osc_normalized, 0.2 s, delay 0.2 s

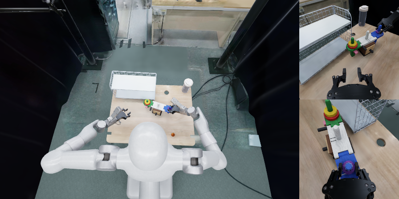R 432 -167 132, 38 59 -71, 84 -54 0, 35. L 364 195 216, 62 -63 -47, -71 -70 0, 31. Camera -17 -4 1415, 38 2 -92, 3 -100 -1

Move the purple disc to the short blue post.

[0.000, 0.000, 0.000, 0.000, 0.000, 0.000, 1.00, 0.000, 0.000, 0.000, 0.000, 0.000, 0.000, 0.10]
